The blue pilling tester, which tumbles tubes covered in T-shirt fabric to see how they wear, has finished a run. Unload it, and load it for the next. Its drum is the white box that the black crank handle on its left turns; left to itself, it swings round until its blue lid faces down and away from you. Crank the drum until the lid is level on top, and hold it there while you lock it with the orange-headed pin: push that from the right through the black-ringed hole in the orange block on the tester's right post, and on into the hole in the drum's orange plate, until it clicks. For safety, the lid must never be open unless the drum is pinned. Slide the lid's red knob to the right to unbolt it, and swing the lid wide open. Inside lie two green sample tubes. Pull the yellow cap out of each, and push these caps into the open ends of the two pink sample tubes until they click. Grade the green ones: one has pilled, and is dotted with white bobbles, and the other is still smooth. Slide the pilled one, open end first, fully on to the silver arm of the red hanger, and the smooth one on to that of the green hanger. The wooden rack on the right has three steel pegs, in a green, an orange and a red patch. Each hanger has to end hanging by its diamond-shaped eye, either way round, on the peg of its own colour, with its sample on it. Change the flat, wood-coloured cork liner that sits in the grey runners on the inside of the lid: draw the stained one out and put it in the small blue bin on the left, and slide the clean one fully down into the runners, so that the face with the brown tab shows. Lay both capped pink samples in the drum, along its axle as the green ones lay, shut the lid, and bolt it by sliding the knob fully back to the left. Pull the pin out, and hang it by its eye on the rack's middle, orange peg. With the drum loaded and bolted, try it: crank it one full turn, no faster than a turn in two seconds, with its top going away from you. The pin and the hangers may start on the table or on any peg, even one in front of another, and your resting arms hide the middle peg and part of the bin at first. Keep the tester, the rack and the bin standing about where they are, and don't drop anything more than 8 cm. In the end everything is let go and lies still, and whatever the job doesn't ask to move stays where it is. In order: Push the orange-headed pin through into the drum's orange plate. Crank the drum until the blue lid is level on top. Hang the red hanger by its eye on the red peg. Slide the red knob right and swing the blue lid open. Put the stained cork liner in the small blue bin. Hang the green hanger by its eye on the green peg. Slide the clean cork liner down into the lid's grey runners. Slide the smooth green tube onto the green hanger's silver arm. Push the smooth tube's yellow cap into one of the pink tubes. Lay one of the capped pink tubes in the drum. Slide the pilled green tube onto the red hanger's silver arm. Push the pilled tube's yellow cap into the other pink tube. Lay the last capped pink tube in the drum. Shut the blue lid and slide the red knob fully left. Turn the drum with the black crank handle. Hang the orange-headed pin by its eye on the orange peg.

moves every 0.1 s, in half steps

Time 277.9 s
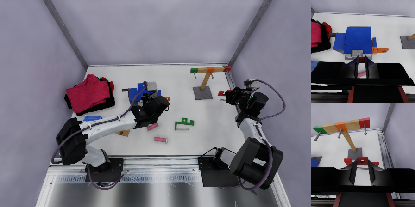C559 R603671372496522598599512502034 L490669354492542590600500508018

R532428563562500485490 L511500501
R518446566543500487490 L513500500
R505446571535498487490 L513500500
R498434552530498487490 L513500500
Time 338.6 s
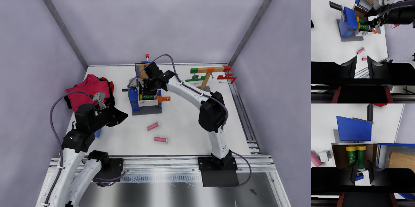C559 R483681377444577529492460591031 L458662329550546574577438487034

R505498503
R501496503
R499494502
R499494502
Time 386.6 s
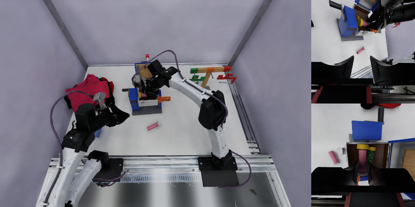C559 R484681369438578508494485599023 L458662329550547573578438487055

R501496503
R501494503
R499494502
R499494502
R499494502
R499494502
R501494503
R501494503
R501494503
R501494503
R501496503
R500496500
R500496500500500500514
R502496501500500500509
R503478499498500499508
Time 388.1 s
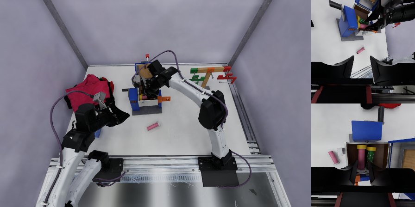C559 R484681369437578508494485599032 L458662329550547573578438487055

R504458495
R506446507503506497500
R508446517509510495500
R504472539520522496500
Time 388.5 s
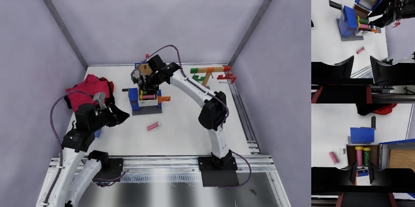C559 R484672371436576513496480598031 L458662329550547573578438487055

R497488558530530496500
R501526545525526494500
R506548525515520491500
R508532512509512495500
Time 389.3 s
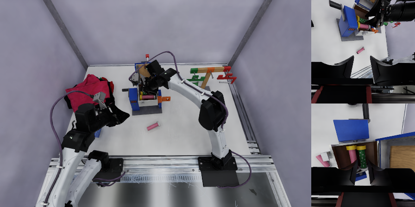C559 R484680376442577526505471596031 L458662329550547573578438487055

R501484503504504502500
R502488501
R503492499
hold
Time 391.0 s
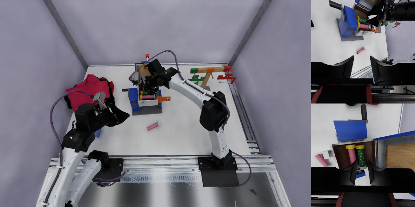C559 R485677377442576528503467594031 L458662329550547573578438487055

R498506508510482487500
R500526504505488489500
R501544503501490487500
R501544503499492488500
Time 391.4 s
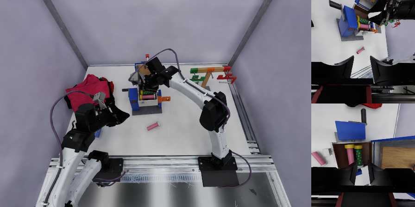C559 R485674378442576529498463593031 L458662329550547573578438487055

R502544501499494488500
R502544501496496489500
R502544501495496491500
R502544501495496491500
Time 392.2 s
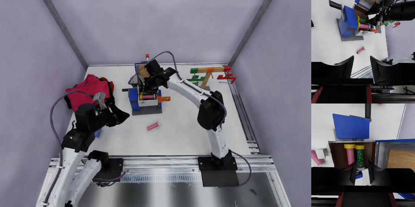C559 R485680378444579527494464593031 L458662329550547573578438487055

R503500497
R501496498
R501496498
R501494498
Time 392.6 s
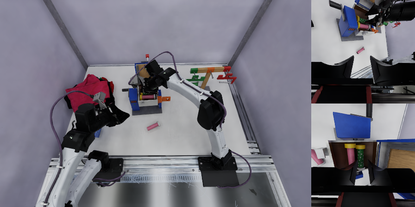C559 R485681378445579526493464593031 L458662329550547573578438487055

R500494500
R500494500
R500494500
R500494500
R500494500
R500494500
R500494500
R500494500
R500494500
R500494500
R500494500
R500494500
R500494500
R499506502498500499500
R497516501
R497518501496500498500
R499526502
R497530501495500496500
R497536501494500495500
R497538503494500495500
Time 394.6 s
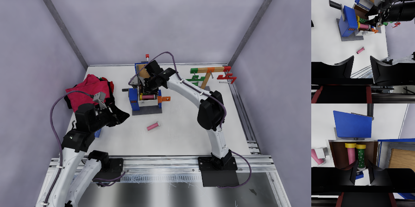C559 R485681378445580526493465593031 L458662329550547573578438487055

R497544503494500495500
R497548503492500494500
R497544503494500495500
R497540503494500495500
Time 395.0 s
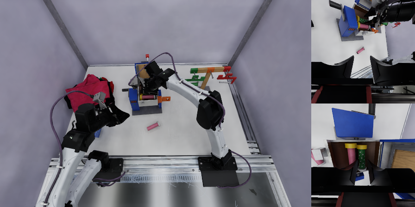C559 R485683378446580525493466594031 L458662329550547573578438487055

R497534503495500496500
R497532503495500496500
R497532503495500496500
R497532503495500496500
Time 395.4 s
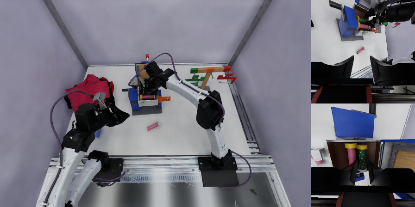C559 R485685378447581524493467594031 L458662329550547573578438487055

R497528503
R497516501
R499508497
R500504496
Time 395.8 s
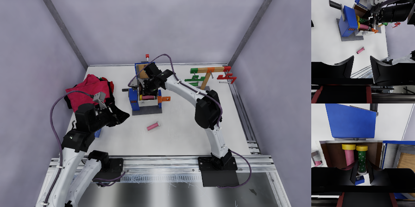C559 R485687379447581525492467594031 L458662329550547573578438487055

R501504494
R503504495
R503502493
R503502495
R503502495
R503502495
R503502495
R503502495
R503502495
R503502495
R502502496
R502502496
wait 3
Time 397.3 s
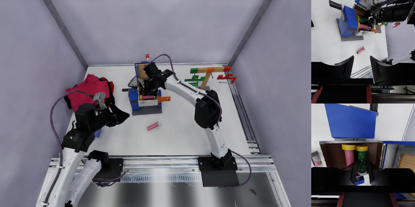C559 R485687379447581524492467594030 L458662329550547573578438487055

R502500496498500499470
R502500496498500499470
R499498502502500501479
R498498504502500501479
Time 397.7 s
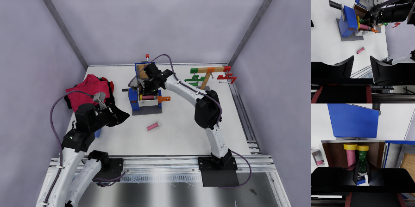C559 R485687378448582523492469595022 L458662329550547573578438487055

R498498504502502501479
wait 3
R499486502504500502490
R499476502505500504490
R499464502506500505490
R499454502508500506490
R501438503511500510490
R502422501515500511490
R503388497518500517490
R505356498525500523490
R501342483513518539490
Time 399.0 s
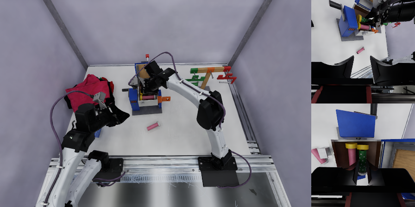C559 R486680376445580524494468594022 L458662329550547573578438487055

R501340470498536552490
R505366441471554564490 L536460517495496473500
R501386426453564573490 L573420534489492447500
R505402414441566574490 L600394546486494436500
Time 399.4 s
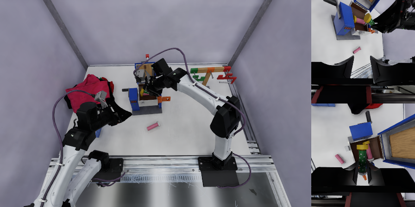C559 R489668363436573525523487597022 L464659330555546570570429491055

R505404414436566576490 L610378553488496435500
R504398416434564575490 L597390556495496445500
R504396416434562575490 L588406554498496453500
R514406423442554568490 L569446552498496471500
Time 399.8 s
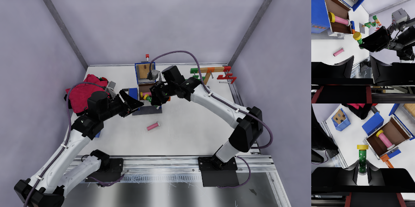C559 R493663345427565520550532580022 L479650337565539565552415498055

R523418427451546559490 L557476548499496484500
R513430462475532546490 L534482536502496490500
R500438496493520534490 L518480524506496492500
R487446523508510526490 L506470516510494493500
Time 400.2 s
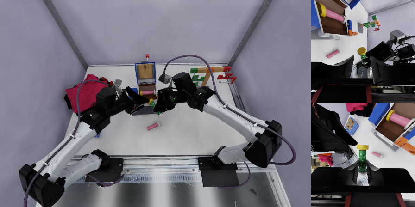C559 R496658334421558519556555562023 L485651341567539564549413502055

R487458529513506519490 L503470512511496494500
R491462529517504515490 L502474510509496495500
R493464530518504513490 L503474508509498495500
R494468528518502513490 L504478506508498497500
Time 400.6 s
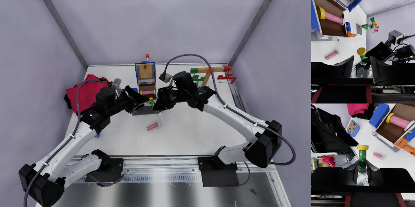C559 R496656335420556521555557561023 L485649342566537565548412500055

R494470523517502510490 L503482503505500498500
R493476515514500509490 L501488503
R495482506510500507490 L499494502
R498488504507500503490
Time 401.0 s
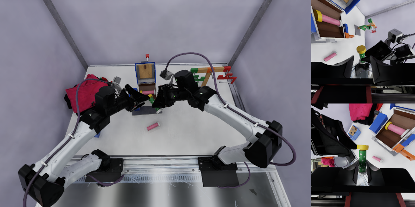C559 R495653338417551524553556563023 L485647342567534566547412498055

R500494500 L498504499
L498504499
L498504499
R502504501 L501504498
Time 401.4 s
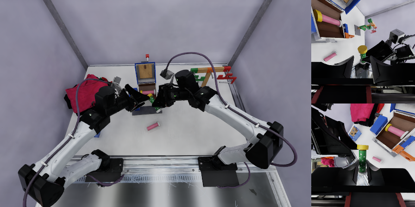C559 R495653338417550525553556564023 L485647342567534566547412498055

L501504498
L501504498
L501504498
L501504498
L501504498
L500504500
L501504498
L501504498
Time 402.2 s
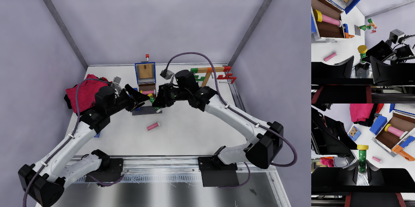C559 R495653338417550525553555564023 L485647342567534566547412498055

L501504498
L501504498
L501504498
hold
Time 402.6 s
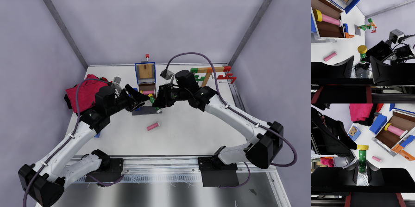C559 R495653338418551525553556564023 L485647342567535566547412498055

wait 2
L509500513501498498500
L517498525503498495500
L522496534505496494500
L519486531508496493500
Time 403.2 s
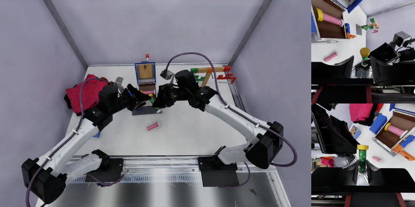C559 R495653338418551525553556564023 L487650344566537565548412501055

L519480526510496493500
L516480523510496493500
L515484525507496494500
L514488522506496496500
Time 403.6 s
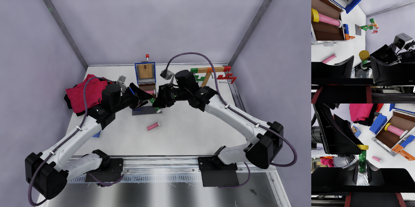C559 R495653338418551525553556564023 L489651347567537565547412501055

L512488521504496495500
L512488521506496496500
L510486520506496496500
L508484517506496496500
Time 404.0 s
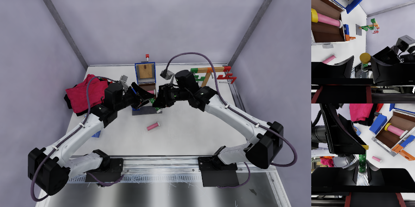C559 R495653338418551525553556564023 L491653348567538564548412502055

L505480513508496497500
L504478511509496495500
L504478511509496495500
L502480510507496494500
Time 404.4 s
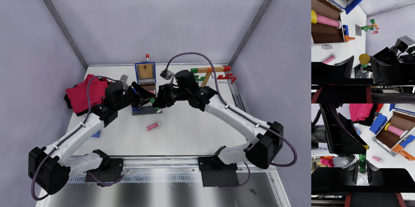C559 R495653338418551525553556564023 L491652349567537564547412501055

L503484508506496496500
L502488505505496498500
L501492503
L499496502
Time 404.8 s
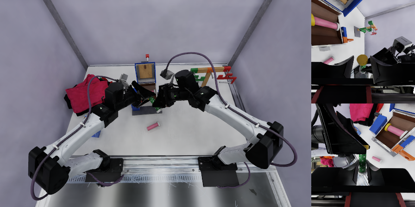C559 R495653338417551525553556564023 L492650350566534566546411500055

hold
hold
hold
L498500499500500500460
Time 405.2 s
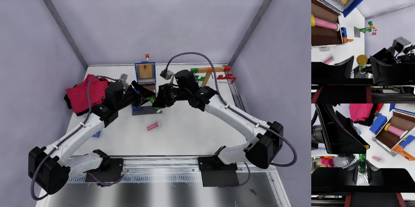C559 R495653338417551525553556564023 L491650350566534567546411500050

L498500499500500500460
L498500499498500499460
L498500499498500499468
L499500497500500500468
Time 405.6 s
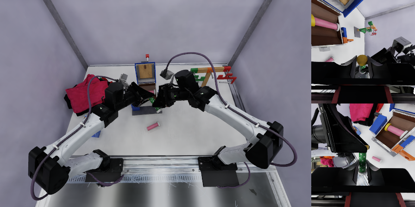C559 R495653338417551525553556564023 L491650350566534567546411500034

L499500497500502500468
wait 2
L502500496
L502500496
R504508491496498498490 L496494505502498501490
R509516480492496494490 L490488513504496500490
R512520475490496493490 L484484519506492501490
R514526469488496492490 L481480527507490499490
R518524466492496494490 L479480526506496501490
R525524465495498496490 L479480526504500500490
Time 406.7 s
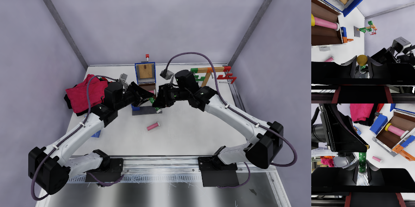C559 R495652338417550525552556564023 L491649350568534565545411500034

R534524460497500497490 L476486528502502501490
R541532455495502496490 L471498533497502505490
R558530450493502492490 L449504529494494508490
R574526446489502490490 L423508528494484513490
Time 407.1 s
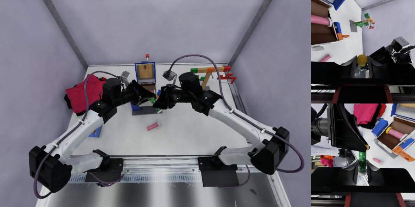C559 R496650335414544527549554568023 L493646347576533556542409496034

R606532456483522490490 L385518515502472525490
R639546472476544489490 L350534506509460537490
R659546518481578502490 L345554464510466549490
R657546551484600515490 L355580433508474554490
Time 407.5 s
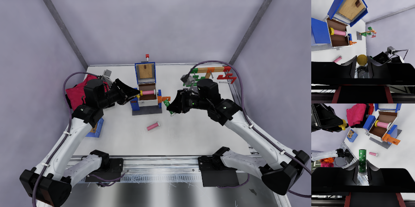C559 R516652333422546543563557553023 L472642347561533572552415495034

R655554570487614527490 L348610428498472561490
R650548580494618537490 L343622430493470563490
R640534587505616546490 L345606439490466555490
R636520592514616555490 L346590447490462546490
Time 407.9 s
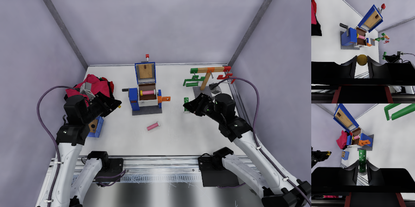C559 R537660343450538578572568513023 L448649338535538585571430502034

R627510596524612562490 L399574462488476532490
R623504596531608567490 L454566475484492517490
R619498595536600570490 L499562484481508507490
R616494591541596569490 L509554491481510502490
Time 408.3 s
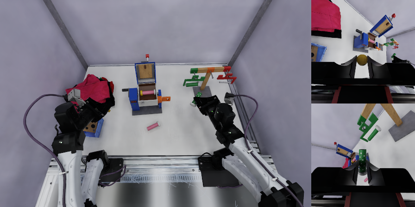C559 R553664356486521597552585489023 L438652334522541588577437510034

R612500587542588566490 L506546492484508501490
R606502580541582563490 L504542495485506500490
R607506574543578560490 L503538497487504500490
R608504567545576556490 L501526498489502499490
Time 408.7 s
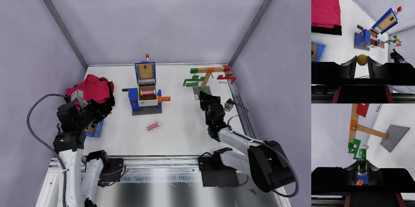C559 R565674371518515597526594480023 L439656334524546585578438511034

R601522569540570547490 L501512498
R595540570532564541490
R575514585531552532490
R558482598535540525490
